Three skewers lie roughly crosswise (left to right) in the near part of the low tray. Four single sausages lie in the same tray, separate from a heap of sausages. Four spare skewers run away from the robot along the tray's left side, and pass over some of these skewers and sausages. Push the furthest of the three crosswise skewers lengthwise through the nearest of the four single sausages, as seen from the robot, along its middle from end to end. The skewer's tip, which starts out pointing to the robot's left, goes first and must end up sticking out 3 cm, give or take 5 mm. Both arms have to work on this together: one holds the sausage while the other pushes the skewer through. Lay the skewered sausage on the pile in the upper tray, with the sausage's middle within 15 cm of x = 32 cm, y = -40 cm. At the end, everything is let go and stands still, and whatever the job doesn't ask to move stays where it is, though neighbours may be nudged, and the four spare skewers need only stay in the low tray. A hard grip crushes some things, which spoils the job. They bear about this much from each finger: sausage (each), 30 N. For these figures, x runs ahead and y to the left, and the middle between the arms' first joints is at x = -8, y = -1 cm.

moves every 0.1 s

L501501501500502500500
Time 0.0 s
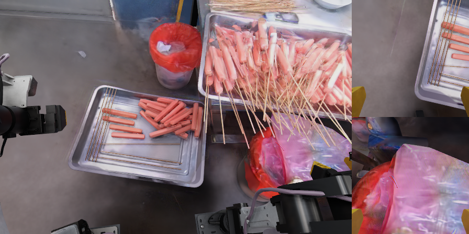C561 R621647299490555583599500513094 L422627316496588547599499512094

L504505505498506501500
L510512511496514503500
L516520517494523505500
L523526521492531507500
L528530524492538508500
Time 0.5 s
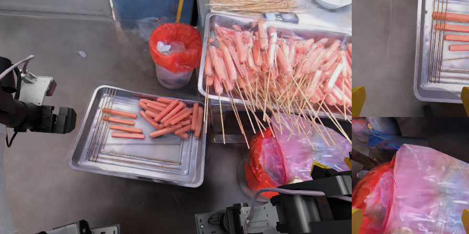C561 R621647299490555583599500513094 L428634321502592539599502489094

L533534526493544509500
L538538524493549509500
L543541521493553508500
L547543518493555507500
L549544514494556506500
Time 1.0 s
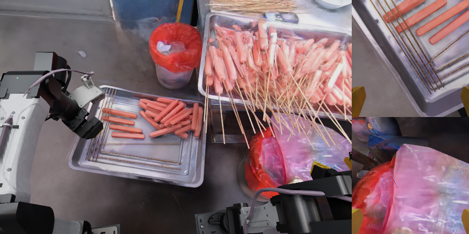C561 R621647299490555583599500513094 L444651329511597521573506432094

L550543509494555504500
L548541505495553502500
L545538502495549500500
L541535498496544499500
L535529497497538498500
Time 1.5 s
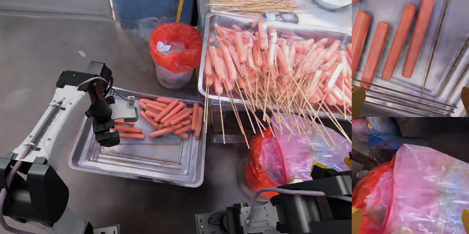C561 R621647299490555583599500513094 L461667330514599502520499402094

L528522496498531497500
L520515498499522497500
L513508500500513497500
L509505501500508497500
L507503501500505496500
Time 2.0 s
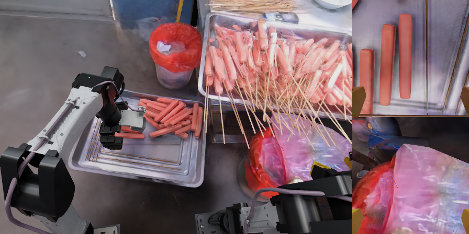C561 R621647299490555583599500513094 L465671328514599497499497400094

L507503501500503496500
L507503501500502496500
L507503501500502497500
L506502500499502497500
L504502500
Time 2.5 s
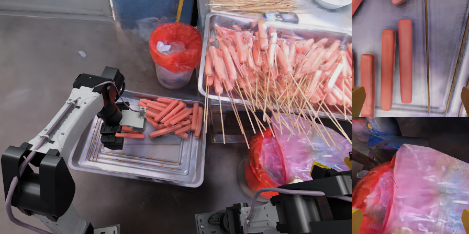C561 R621647299490555583599500513094 L466672329516599497497497400094

L503501500
hold
hold
hold
hold
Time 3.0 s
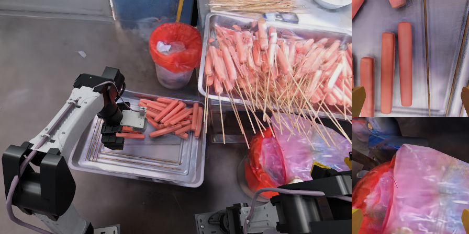C561 R621647299490555583599500513094 L467672329517598496496497400094

L502500501500500501460
L504500501499500501460
L506501502499500501460
L506500503499499501475
L506497504499499501486
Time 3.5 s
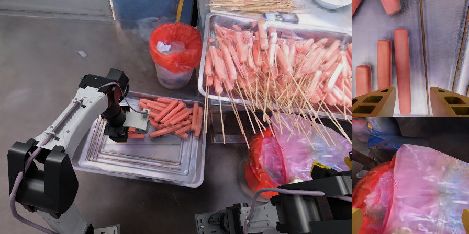C561 R621647299490555583599500513094 L469674328517598494494495400032

L506495505
L505496506500498501500
L504498505499497502500
L503503504497497502500
L502506504496497502500
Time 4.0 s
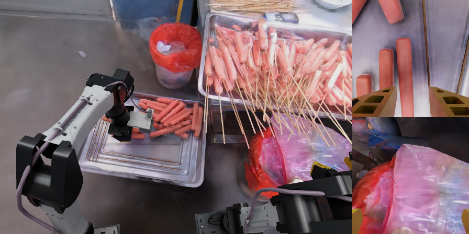C561 R621647299490555583599500513094 L472677329516598491493492401031

L501503504497498502500
L500502504498498502500
L500500504499498502500
L500501503498498502500
L500500504
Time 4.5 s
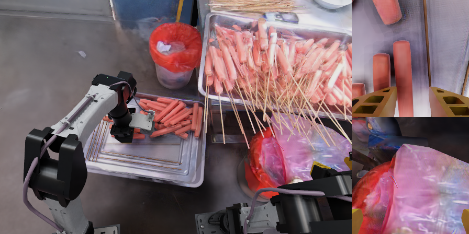C561 R621647299490555583599500513094 L472680329514598486493486401031

L499500504
L499500504499498502500
L499500503
L499500504
L498499503
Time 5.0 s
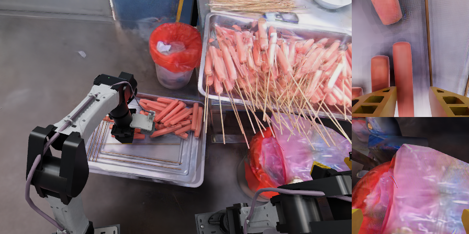C561 R621647299490555583599500513094 L472682329514598484493485401031

L499499503
L499499503
L499499503
L499499503
L498498502
L498497502
L498497502
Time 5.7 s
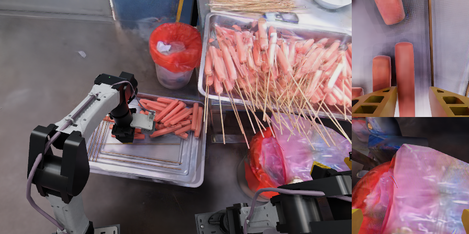C561 R621647299490555583599500513094 L472682329514598484495484401031

L498498502
hold
hold
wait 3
L500501499499500500500
L500503499498500500500
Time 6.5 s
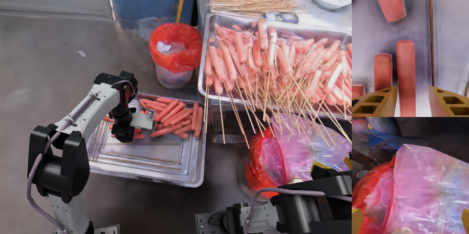C561 R621647299490555583599500513094 L472681329513598484495485401031

L500506498497500500495
L500507497496500500495
L500507496496500500494
L500507495496500499495
L500507495496500499500
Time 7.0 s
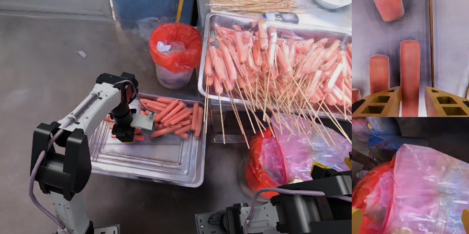C561 R621647299490555583599500513094 L471683329512597481496481402022

L501508494496500499500
L501507495496500499495
L501507495496500499495
L501506495497500499494
L502505496497500499494
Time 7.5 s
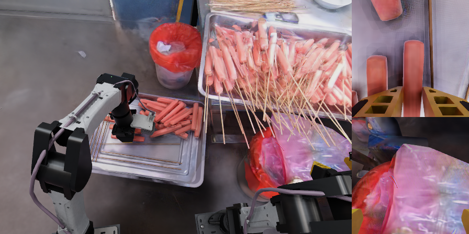C561 R621647299490555583599500513094 L471683328511597480496480402018

L502505496497500499495
L501505496497500499495
L501505496497500499507
L501505496
L502505496
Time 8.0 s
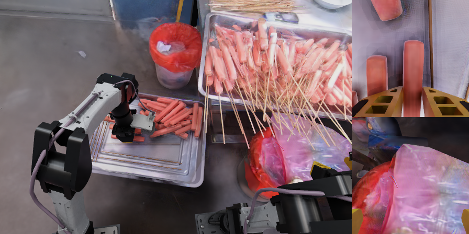C561 R621647299490555583599500513094 L471683328511597480496480402018

L502505496
L502505496
L502505496
L502505496
L501505496
L501502495
L501498494498500499500
L502499494498500499514
L502499494
L501499496499500499496
L501500500501500499494
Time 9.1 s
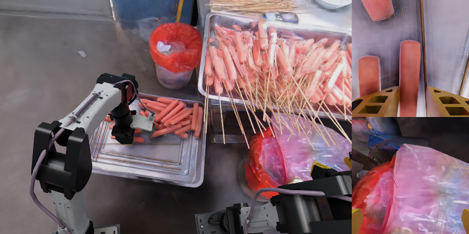C561 R621647299490555583599500513094 L471683327512597477496478403024

hold
hold
hold
hold
hold
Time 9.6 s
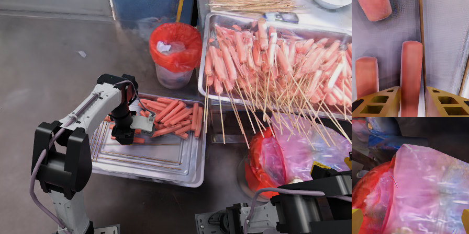C561 R621647299490555583599500513094 L471683326512596477496477403024

L500500500
L500502500500500500500
L500502500
L500503500499500500500
L500503500
L500503500
L500503500
L500503500
L501503500
L501503500
L500503500
L500503500
L500502500
L500502500500500500495
L501502501501500500495
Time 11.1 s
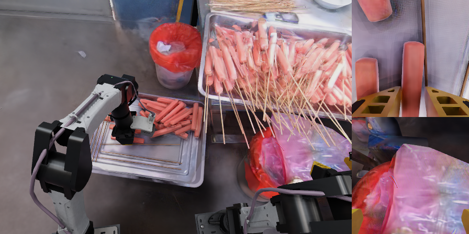C561 R621647299490555583599500513094 L472684326512596477496477403022

L500502500503500500500
L500502500505500500500
L499502500506500500500
L499501500506500500500
L499501499504500500500
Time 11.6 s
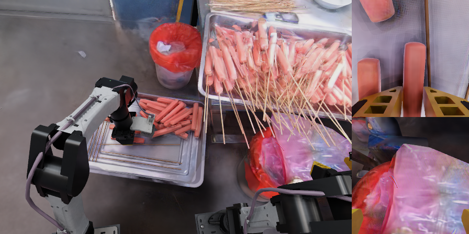C561 R621647299490555583599500513094 L472685327513597482495482402019

L499500499503500501500
hold
hold
hold
L499500499501500501495
L499500499501500501495
